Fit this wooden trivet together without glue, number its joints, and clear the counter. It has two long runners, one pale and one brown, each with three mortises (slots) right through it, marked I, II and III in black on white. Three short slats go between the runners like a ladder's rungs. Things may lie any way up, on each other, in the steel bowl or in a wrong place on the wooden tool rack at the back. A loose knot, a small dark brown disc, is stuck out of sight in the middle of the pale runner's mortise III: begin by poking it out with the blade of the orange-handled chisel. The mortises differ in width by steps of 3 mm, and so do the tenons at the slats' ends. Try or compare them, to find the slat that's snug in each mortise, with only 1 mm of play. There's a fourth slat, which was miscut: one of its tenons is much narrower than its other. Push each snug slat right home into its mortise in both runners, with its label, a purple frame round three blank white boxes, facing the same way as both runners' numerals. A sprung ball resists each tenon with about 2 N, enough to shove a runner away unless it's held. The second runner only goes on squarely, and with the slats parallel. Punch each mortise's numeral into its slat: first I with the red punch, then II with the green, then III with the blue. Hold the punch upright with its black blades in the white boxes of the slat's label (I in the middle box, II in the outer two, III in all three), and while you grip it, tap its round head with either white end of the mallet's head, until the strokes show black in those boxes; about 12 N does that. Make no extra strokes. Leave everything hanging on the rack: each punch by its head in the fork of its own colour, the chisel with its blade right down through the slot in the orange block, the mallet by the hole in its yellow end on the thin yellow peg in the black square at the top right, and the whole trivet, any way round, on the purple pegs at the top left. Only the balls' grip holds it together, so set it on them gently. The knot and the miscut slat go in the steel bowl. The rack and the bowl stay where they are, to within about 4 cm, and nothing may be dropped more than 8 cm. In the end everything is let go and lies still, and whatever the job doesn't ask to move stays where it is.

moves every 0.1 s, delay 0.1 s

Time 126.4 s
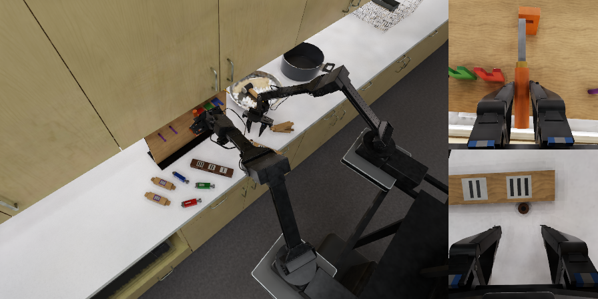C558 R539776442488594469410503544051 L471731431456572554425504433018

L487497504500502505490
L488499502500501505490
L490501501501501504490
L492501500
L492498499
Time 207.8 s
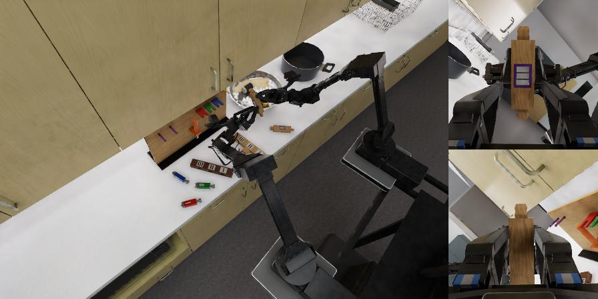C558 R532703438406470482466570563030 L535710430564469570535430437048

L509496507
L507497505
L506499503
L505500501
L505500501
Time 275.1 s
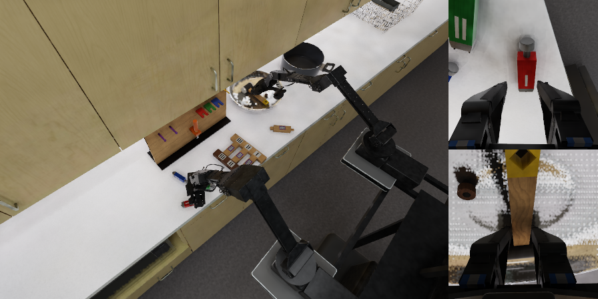C558 R543779515462588528429492430023 L464778354474596493525500403038

L500515494
L499514494
L499515493
L499515492
L500513493
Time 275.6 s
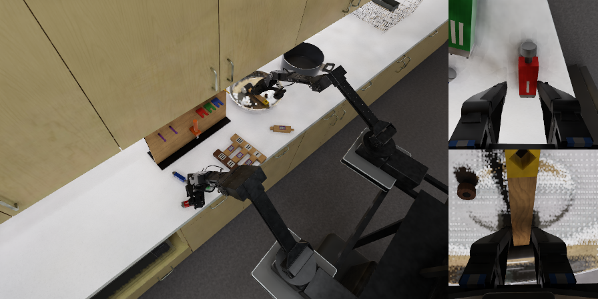C558 R543779515462588528429492430023 L463780354474596494524500403038

L501513492499498498500
L502513491499498498500
L502513491499498498500
L503513491499498498500
L502513490498498498500
L502513490498498498472
L503513490498499497472
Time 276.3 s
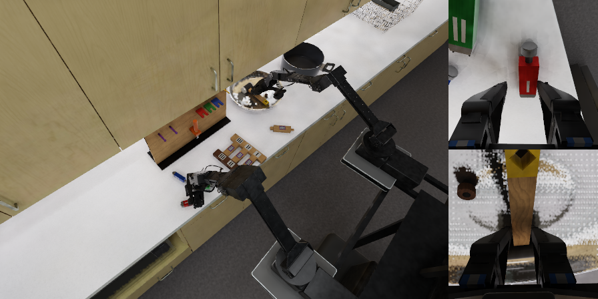C558 R543779515462588528429492430023 L462780354473596494525501403032

L504513492499499498484
L505514492499499497500
L505514492499499497500
L506514492498499497500
L507514492498499498500
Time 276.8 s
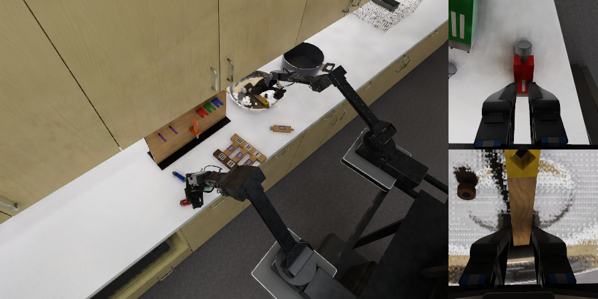C558 R543779515462588528429492430023 L461780354473596494525501403011

L506514492498499498500
L506514493498499497500
L507514491498499497500
L507513492498500497500
L507514492498500497500
L507514492498499497500
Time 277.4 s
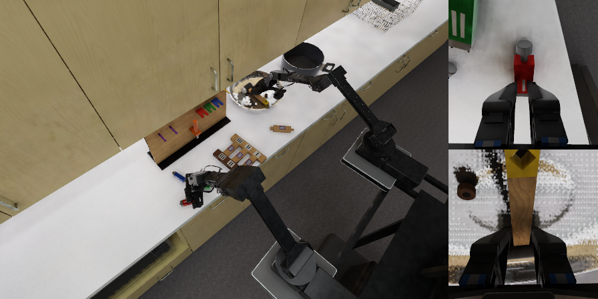C558 R543779515462588528429492430023 L461780354473596494526501403011

L507514492498499498500
L507513492498499498500
L506514492498499497526
L507514491498500497526
L508514490498500497516
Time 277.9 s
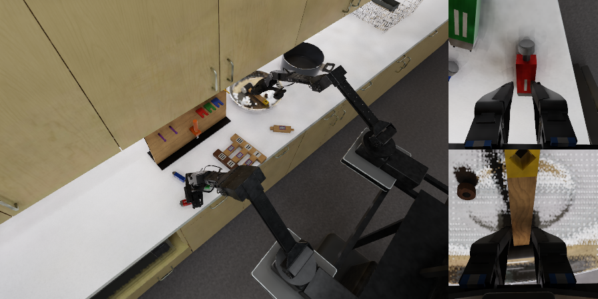C558 R543779515462588528429492430023 L461780355473596495526502403027

L507513490498499497500
L507513490497499497500
L507513490497499497500
L508514490497499497500
L508514490498499497500
L508514490498499497500
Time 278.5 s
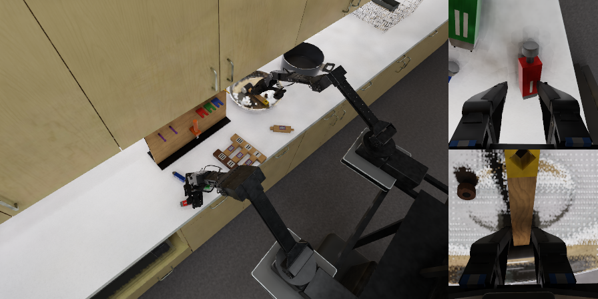C558 R543779515462588528429492430023 L461780355473596495525502403036

L507513490497499497500
L507513491498499497500
L508514490498499497500
L508514490498499497500
L507512490498499497500
L507513491498499497500
L507513491498499497500
L507513490498499497500
L509508490498499497521
L510503491498499497521
L510494493498499498512
L508483497
L507474500
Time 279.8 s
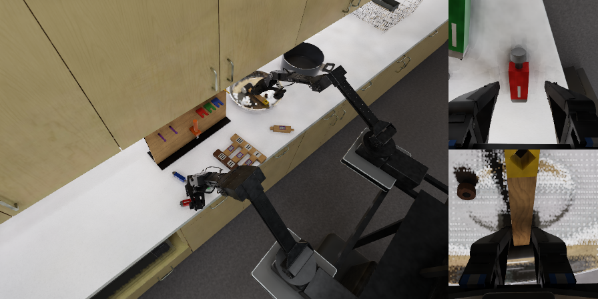C558 R543779515462588528429492430023 L463781352475597492527499404057

L507470503
L508475504
L507479503
L505487502
L503492501
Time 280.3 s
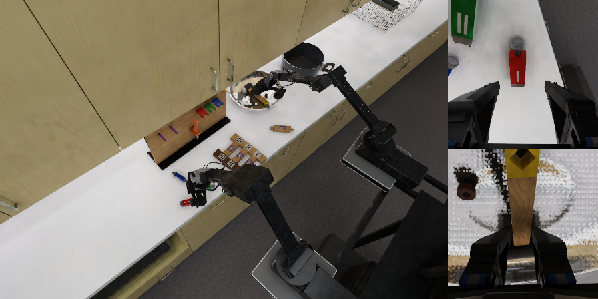C558 R543779515462588528429492430023 L465772353475597492527499404057

L502495502
L502495502
L502495502
L502495502
L502497501
hold
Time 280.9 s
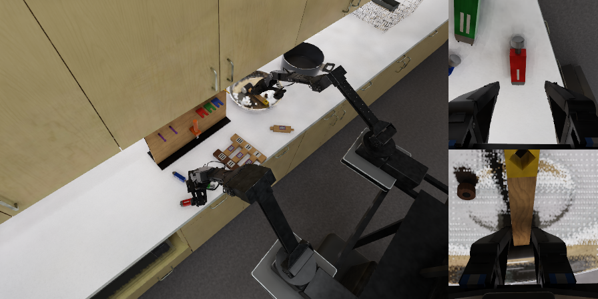C558 R543779515462588528429492430023 L466771353475597492527499404057

hold
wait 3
L499513498499500498500
L498523498498501498500
L497524498498500498500
L496525497
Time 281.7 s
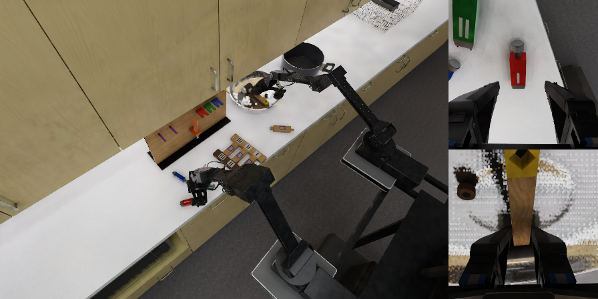C558 R543779515462588528429492430023 L466773353476597492526498403057

L493523498
L492522497
L492519497
L492517496
L492516496
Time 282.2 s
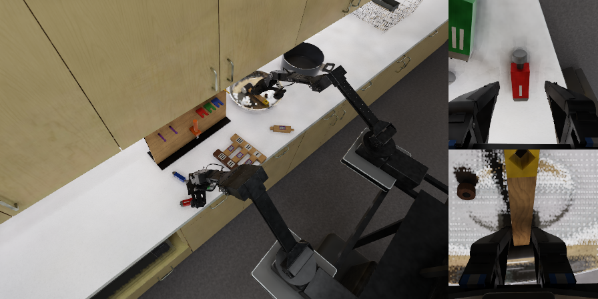C558 R543779515462588528429492430023 L465780354477597491525497403057

L493515495
L492511497500499501500
L490508498501499502500
L490507498
L493507497
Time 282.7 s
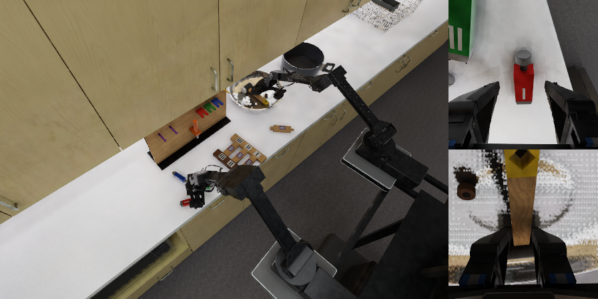C558 R543779515462588528429492430023 L463782354476597492524498403057

L495508496
L497508495
L497507495
L497507495
L497507495
L497505496500499500460
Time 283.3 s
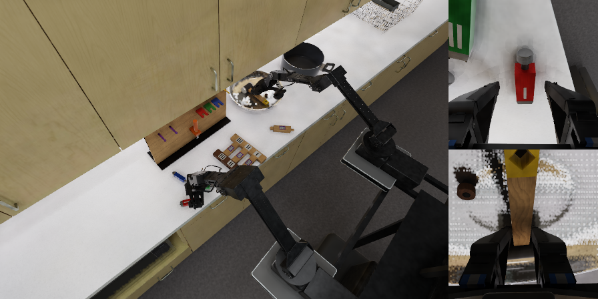C558 R543779515462588528429492430023 L462783354475597492525499403057

L498503499500499500460
L499501499500500500466
L500501500500500500485
L500501500500500500487
L500501500500500500487
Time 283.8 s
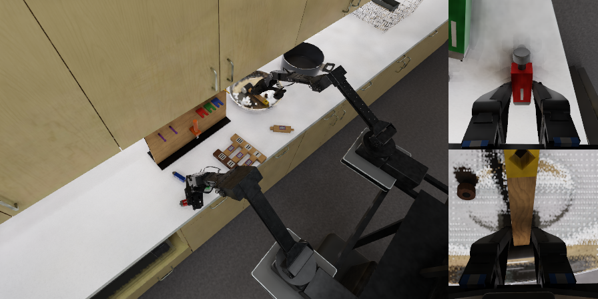C558 R543779515462588528429492430023 L461783353475597492526499403024

L500501500500500500487
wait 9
R498487502501500501490 L501495500
R497474504502500502490 L501488500
R497468502503500502490 L502476502501500500490
R498463503503500503490 L502463506502499500490
R497464503504500503490 L506458517507497501490
R498469502503500503490 L512460526510494501490
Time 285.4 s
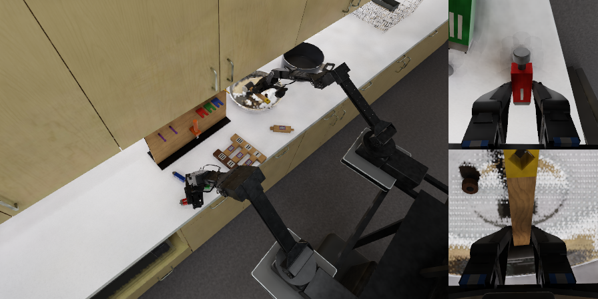C558 R544774513463589528429492430023 L462778354476597493528499404024

R498474503503500502490 L514468527510495501490
R498476503503500502490 L518470533511495501490
R498475503503500502490 L521471535513494501490
R498475503503500502490 L520471534513494500490
R498474503503500502490 L521470535514494500490
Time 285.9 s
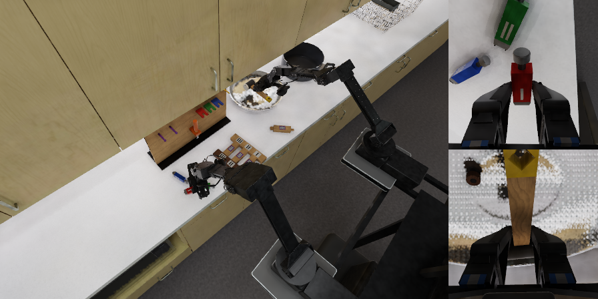C558 R545770512463588528429492430023 L468769364476597504538513408024

R498475502503500502490 L523469535514493499490
R498474502503500503490 L525468535515492499490
R498474501503500503490 L527467536515492499490
R499475501503500502490 L527467535515492498490
R499476501503500502490 L527467534515493498490
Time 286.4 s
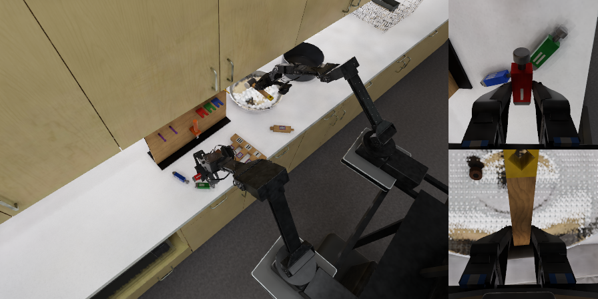C558 R546765510462588528429492430023 L477760377477595519550529418024

R500475500503500502490 L528471534515492497490
R500473500503500502490 L531474535516492496490
R499474501503500502490 L528478531514493497490
R500469500504500503490 L528486532515492496490
R501463498504500504490 L529493533516490495490
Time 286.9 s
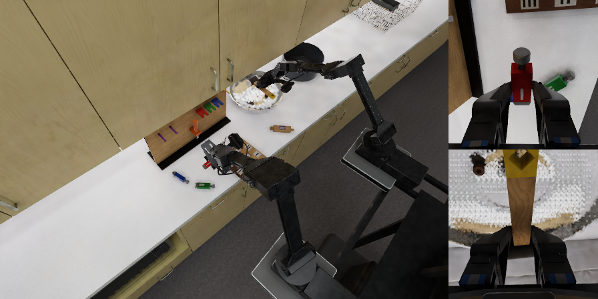C558 R548759508462588528429492430023 L487754389479591534562540432024

R500464499504499504490 L524495528514492496490
R504462495504500503490 L526499526513493495490
R510461489504500503490 L528505525513491494490
R509463490504500503490 L525506522511491494490
R512471483504500503490 L528507522511491494490
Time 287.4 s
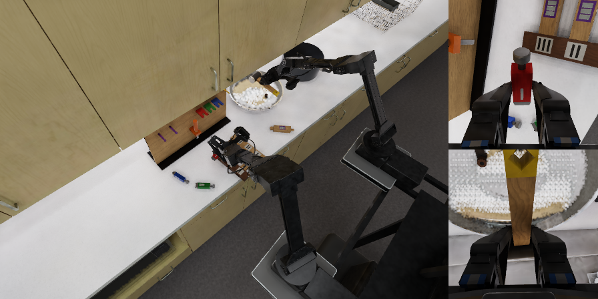C558 R551748504460586530430493429023 L496754400478584549574547452024

R517481476502500502490 L528507522512490494490
R513484479 L524505518510492495490
R512492477500500501490 L524505516510492495490
R513500472499500500490 L523505515510491495490
R510502473499499500490 L521504513509492496490
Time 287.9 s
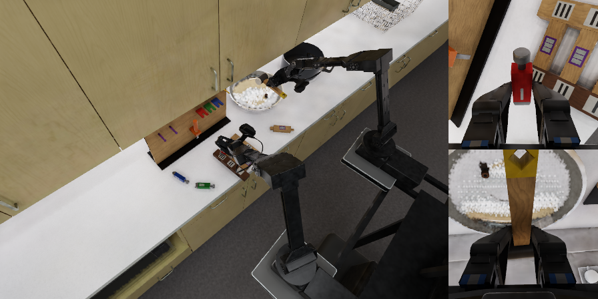C558 R559744493460586530430492429023 L504757408477577559584547471024

R504505470494498499490 L522504512509491495490
R500508467489498499490 L523504513511489494490
R497508469489497499490 L521504511510490495490
R494505466487496499490 L522504509510490495490
R491502463485496499490 L522504508511488494490
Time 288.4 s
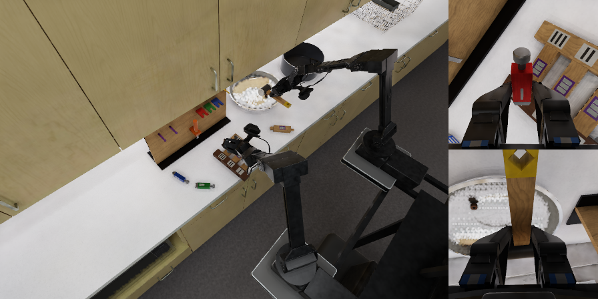C558 R561748478461591516431483429023 L512760413472570566591542494024

R492500469487496500490 L519503507510490495490
R490495468487495500490 L519503505509490496490
R489489466486495501490 L518503503510489496490
R489488467486495502490 L518503502509490496490
R487483467486495503490 L518503501510490496490
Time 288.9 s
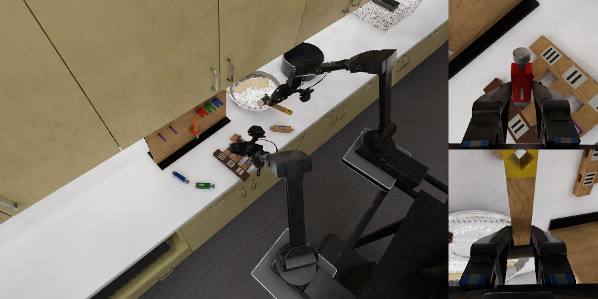C558 R559748463463592491436468431023 L518762416465562570593534516024

R487480466486494503490 L517503499510489496490
R488479468487494503490 L516502498510490497490
R487478467487494504490 L516501496510490498490
R488477466486494503490 L515502495510489498490
R489477468487494503490 L514502494509490498490
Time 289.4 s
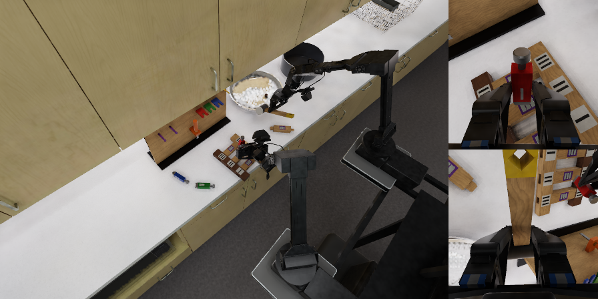C558 R556742449462588471442453434023 L522764415456554572590526536024

R489476467486493504490 L515501491511489498490
R490476465485492505490 L515500488512487498490
R491480473488494504490 L513500489510490499490
R490486471487493505490 L513499487510490500490
R489490466484491506490 L512499483512488501490
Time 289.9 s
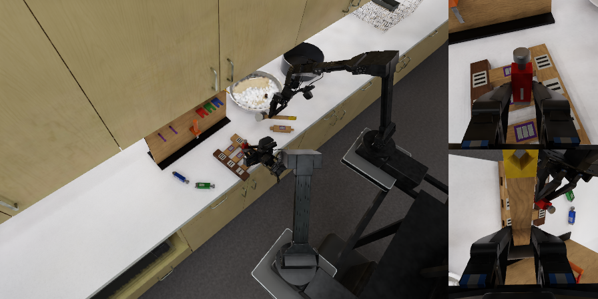C558 R554734435463578449450437440023 L526765412444544570582514555024

R487497462480491508490 L513498478514487502490
R486504460479491508490 L515498476514488503490
R486507462478492509490 L512503481510491503490
R487506464478493510490 L508508486506495503490
R487503467478495511490 L505510492503498502490
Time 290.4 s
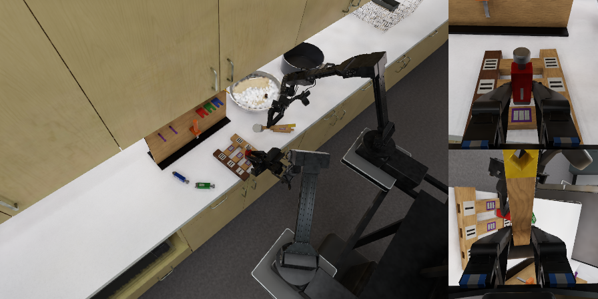C558 R550734420463555425467417455023 L530766404431531566570504571024

R488502471479496511490 L504507497
R490501481485498507490 L504503500
R491500484487499507490 L505500501
R492500485487500508490 L505498501
R492500486488500507490 L505497501
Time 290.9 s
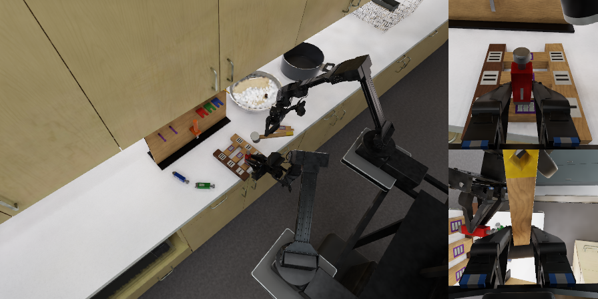C558 R547735410461531413482405475023 L529769403430529565568503573024

R493500487488500506490 L505497501
R494500490489501506490 L505497501
R494500492490501506490 L505497501
R494500492490501506490 L503498501
R495501494492501504490 L501498500
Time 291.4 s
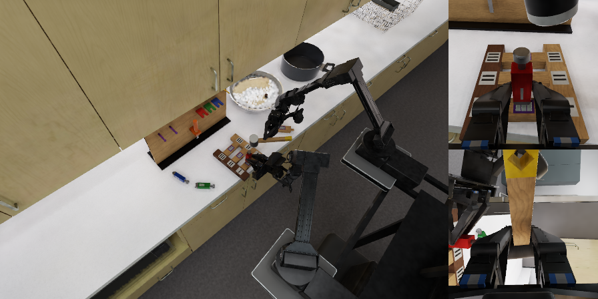C558 R545735405459513410491401489023 L530769403430528565569503572024

R495500494493502505490
R495500495492502506490
R496501495493501504490
R498501497496500501490
R498501499
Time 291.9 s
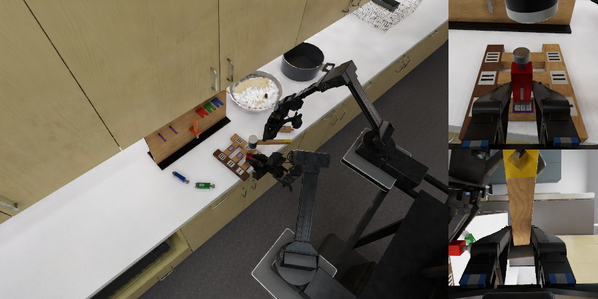C558 R544735403456503410498400498023 L531769403430528566569503572024

R498500500
R498500500 L501498501
R498500500
hold
hold
hold
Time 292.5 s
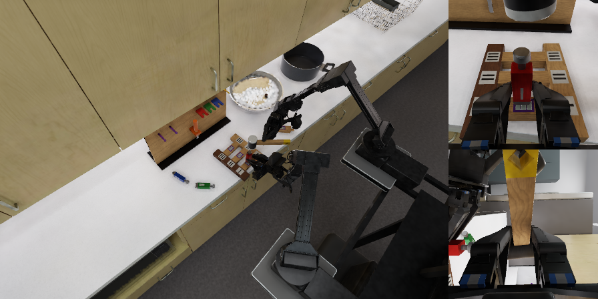C558 R543736403456502410498400499023 L531769403430528566569503572024

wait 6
L501501500
L501502499501500500490
L502503499502501501490
L502504499
L502506498
L501509497
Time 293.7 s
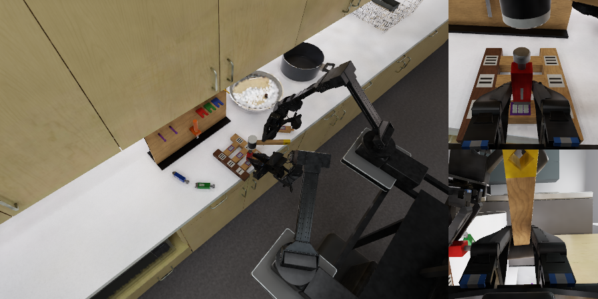C558 R543735403456501410498400499023 L531767403430526567569501572024

L501509497
L500509497
L500509497
L500508498
L500503500
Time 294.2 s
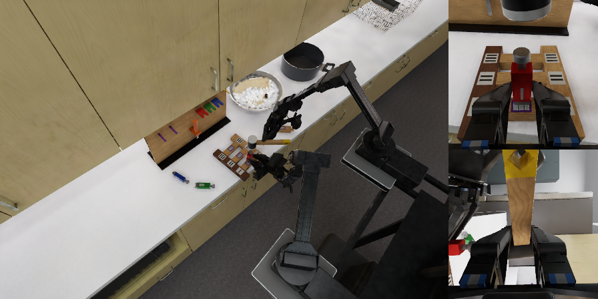C558 R543735403456501410498400499023 L531769403430526567570502572024

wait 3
R501503499 L500501500
R501507498 L500501500
R501510498 L500502500
R501510498
R501509498 L500502500
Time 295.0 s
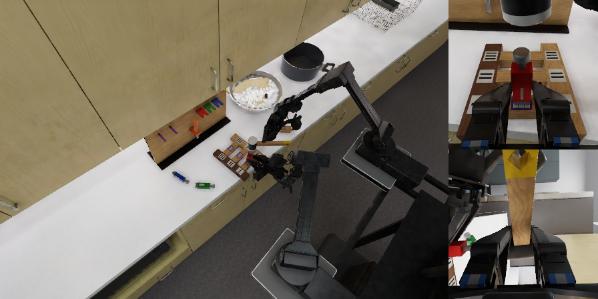C558 R544738403456501410498400500023 L532770403430527567570502572024

R501509497 L500502500
R500506498
R500507497
R500507498 L500502500
R500506498
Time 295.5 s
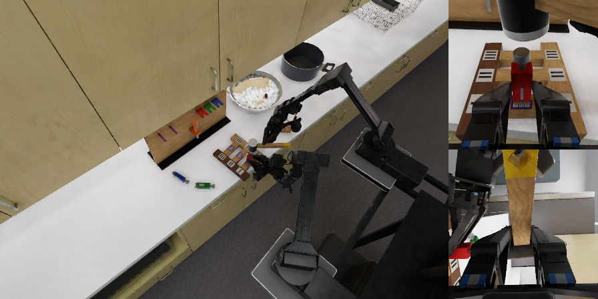C558 R544741402456501410498400500023 L532770403430527567570502572024

R500503498 L500502500
hold
hold
hold
hold
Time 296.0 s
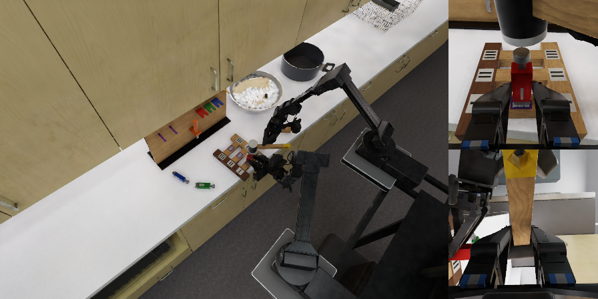C558 R544742402456501410498400500023 L532770403430526567570502572024

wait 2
L500502499
R499503502 L500502499
R497507503
R496509503
R498507502
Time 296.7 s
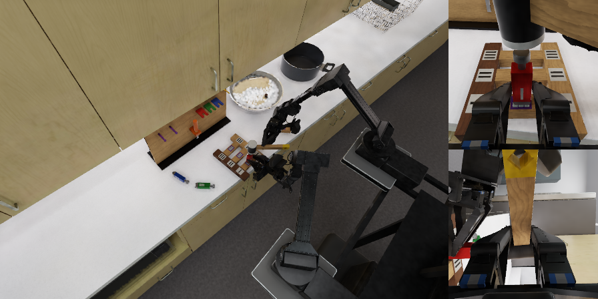C558 R544743402456502410498400499023 L532770403430526567570502572024

R498506502
R497508503
R497506503
R499506502
R501508500
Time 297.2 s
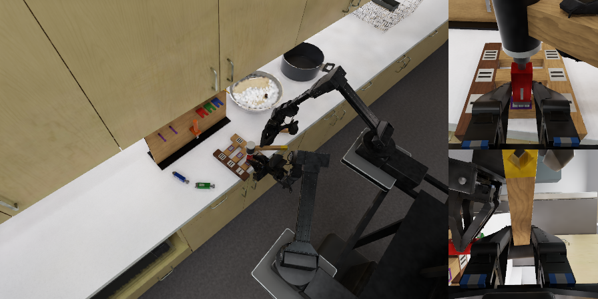C558 R542747403456502410499400499023 L532770403430526567570502572024

R503510500500500498490
R504511498
R505513498501500496490
R505514498501499495490
R506517498501499494490
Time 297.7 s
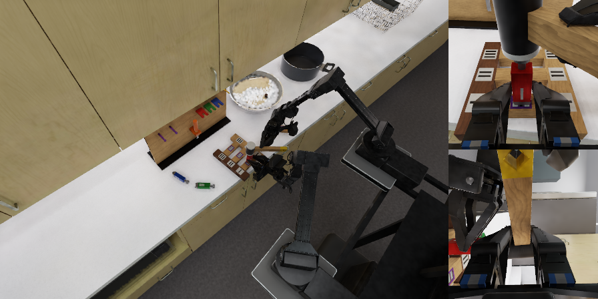C558 R542748403456501410499400499023 L532771403430526567570502572024

R507520496501499493490
R508523495502499493490
R510525494502499492490
R510528493502499491490
R511531493502498490490
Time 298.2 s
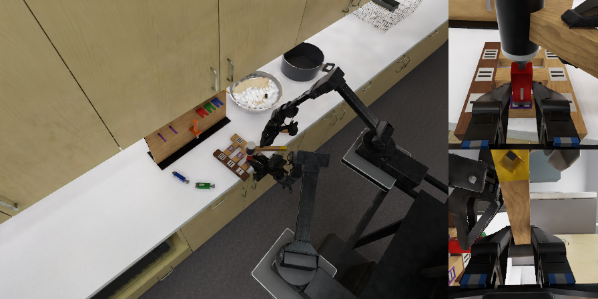C558 R542749403456501410500400499022 L532771403430526567570502572024

R500500500500500500490
hold
R502502499
R502503498
R502495498
R502487499
R501480499 L500498500
R501476499 L500495500
R501477500 L500495500
R501477499 L500489501
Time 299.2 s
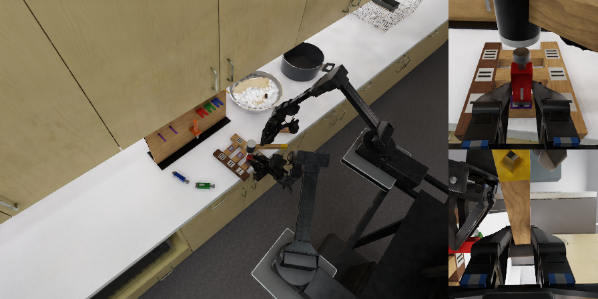C558 R542744403456502410499400498022 L532771403430526567570503572024

R501476499 L500484501
R501479500 L500481501
R501483499 L500477503
R501489500 L499480504503499500490
R501492500 L499485504503499500490
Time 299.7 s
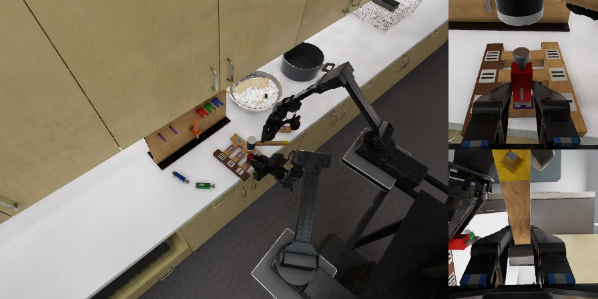C558 R542738403456502410499400498022 L532768402431528566570504571024

R501494499 L500488504503499500490
R501494499 L500488504503499500490
R501494499 L499488504503500500490
R501494499 L499491503
R501495499 L499495502
